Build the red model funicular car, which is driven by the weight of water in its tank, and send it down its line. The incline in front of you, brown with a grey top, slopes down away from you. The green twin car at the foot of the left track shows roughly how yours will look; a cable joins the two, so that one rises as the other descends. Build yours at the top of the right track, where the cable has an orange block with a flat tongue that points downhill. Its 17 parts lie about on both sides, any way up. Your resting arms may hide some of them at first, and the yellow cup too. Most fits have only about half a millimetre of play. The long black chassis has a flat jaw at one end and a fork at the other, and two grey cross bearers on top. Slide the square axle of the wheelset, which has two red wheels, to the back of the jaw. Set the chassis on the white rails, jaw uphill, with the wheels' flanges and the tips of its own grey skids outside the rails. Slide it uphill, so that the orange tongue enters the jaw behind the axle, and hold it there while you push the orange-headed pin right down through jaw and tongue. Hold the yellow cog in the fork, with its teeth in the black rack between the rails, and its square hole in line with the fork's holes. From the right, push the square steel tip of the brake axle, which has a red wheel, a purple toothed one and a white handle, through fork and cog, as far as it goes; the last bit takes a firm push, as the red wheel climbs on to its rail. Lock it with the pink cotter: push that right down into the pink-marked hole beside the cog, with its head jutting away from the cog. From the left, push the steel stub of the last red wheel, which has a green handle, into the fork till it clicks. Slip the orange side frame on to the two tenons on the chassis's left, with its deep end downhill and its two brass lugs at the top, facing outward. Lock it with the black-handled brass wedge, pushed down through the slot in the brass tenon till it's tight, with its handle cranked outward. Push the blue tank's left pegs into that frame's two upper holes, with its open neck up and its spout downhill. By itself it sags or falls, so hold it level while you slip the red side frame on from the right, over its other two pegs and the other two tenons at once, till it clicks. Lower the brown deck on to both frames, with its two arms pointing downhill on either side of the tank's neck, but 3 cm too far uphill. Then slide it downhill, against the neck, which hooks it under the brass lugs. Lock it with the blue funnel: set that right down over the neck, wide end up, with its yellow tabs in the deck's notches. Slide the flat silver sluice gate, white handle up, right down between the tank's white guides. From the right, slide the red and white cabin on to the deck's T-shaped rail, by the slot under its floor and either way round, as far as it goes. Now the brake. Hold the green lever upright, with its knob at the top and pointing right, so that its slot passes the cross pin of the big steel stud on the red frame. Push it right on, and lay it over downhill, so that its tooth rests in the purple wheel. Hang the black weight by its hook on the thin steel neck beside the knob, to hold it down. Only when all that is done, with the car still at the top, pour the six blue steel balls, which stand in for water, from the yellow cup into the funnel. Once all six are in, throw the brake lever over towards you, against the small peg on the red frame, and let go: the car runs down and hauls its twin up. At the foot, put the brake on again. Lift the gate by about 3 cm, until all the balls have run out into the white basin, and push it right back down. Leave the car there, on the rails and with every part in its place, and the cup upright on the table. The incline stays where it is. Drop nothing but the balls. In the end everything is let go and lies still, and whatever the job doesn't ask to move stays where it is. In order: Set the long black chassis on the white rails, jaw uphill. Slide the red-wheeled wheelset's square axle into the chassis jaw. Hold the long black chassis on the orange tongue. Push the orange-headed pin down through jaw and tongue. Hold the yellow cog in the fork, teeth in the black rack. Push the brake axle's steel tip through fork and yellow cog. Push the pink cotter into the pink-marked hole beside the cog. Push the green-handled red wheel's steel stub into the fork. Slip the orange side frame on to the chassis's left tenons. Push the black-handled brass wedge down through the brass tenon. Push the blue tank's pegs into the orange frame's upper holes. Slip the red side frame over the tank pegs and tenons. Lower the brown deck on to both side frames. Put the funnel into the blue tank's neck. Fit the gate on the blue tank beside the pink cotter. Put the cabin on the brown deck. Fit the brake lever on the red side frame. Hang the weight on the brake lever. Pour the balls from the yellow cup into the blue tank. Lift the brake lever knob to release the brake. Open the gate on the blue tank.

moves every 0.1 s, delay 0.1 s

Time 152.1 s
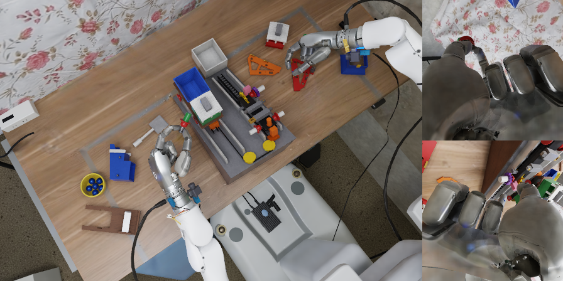C575 R561746372455565439531447421026e670723319 L480723320545503589411504545008e527742178

L526473532511509473494e510513530
L528473530511510475494e509510529
L529474528510510478494e507508527
L528476525508510482494e506506524
